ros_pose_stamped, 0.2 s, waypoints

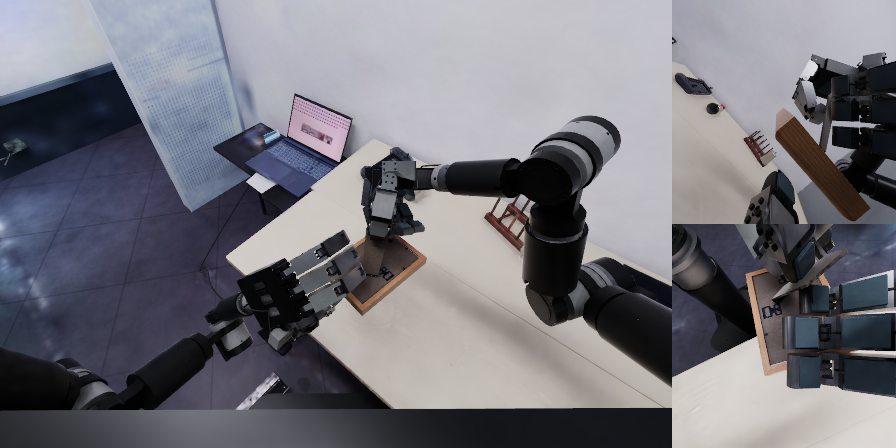R 410 -81 338, -66 10 -75, -72 19 66, 0, tips -112 -76 121, -90 -86 112, -55 -87 103, -34 -107 98. L 360 -12 271, 65 -66 -38, 27 -27 93, 76, tips -112 55 138, -130 139 134, -107 160 134, -81 179 130. Base. Camera 40 1 812, 65 -1 -76, 0 -100 1
right_pose: {position: {x: 0.4096, y: -0.0810, z: 0.3381}, orientation: {x: 0.582, y: -0.731, z: -0.260, w: 0.245}}
right_gripper: {position: 0.0000}
right_thumb: {thumb_x: -0.1122, thumb_y: -0.0760, thumb_z: 0.1208}
right_index: {index_x: -0.0896, index_y: -0.0856, index_z: 0.1120}
right_middle: {middle_x: -0.0545, middle_y: -0.0873, middle_z: 0.1032}
right_ring: {ring_x: -0.0341, ring_y: -0.1072, ring_z: 0.0985}
left_pose: {position: {x: 0.3597, y: -0.0123, z: 0.2710}, orientation: {x: 0.768, y: 0.317, z: 0.210, w: 0.516}}
left_gripper: {position: 0.0758}
left_thumb: {thumb_x: -0.1117, thumb_y: 0.0552, thumb_z: 0.1378}
left_index: {index_x: -0.1303, index_y: 0.1389, index_z: 0.1343}
left_middle: {middle_x: -0.1066, middle_y: 0.1603, middle_z: 0.1342}
left_ring: {ring_x: -0.0812, ring_y: 0.1788, ring_z: 0.1296}
base: {forward: 0.0000, left: 0.0000, turn_left: 0.000}

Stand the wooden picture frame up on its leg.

right_pose: {position: {x: 0.4095, y: -0.0812, z: 0.3379}, orientation: {x: 0.581, y: -0.731, z: -0.259, w: 0.245}}
right_thumb: {thumb_x: -0.1119, thumb_y: -0.0759, thumb_z: 0.1209}
right_index: {index_x: -0.0898, index_y: -0.0859, index_z: 0.1124}
right_middle: {middle_x: -0.0548, middle_y: -0.0877, middle_z: 0.1035}
right_ring: {ring_x: -0.0342, ring_y: -0.1073, ring_z: 0.0986}
left_pose: {position: {x: 0.3625, y: -0.0156, z: 0.2718}, orientation: {x: 0.768, y: 0.317, z: 0.210, w: 0.516}}
left_gripper: {position: 0.0753}
left_thumb: {thumb_x: -0.1114, thumb_y: 0.0553, thumb_z: 0.1377}
left_index: {index_x: -0.1304, index_y: 0.1389, index_z: 0.1336}
left_middle: {middle_x: -0.1070, middle_y: 0.1608, middle_z: 0.1342}
left_ring: {ring_x: -0.0815, ring_y: 0.1791, ring_z: 0.1295}
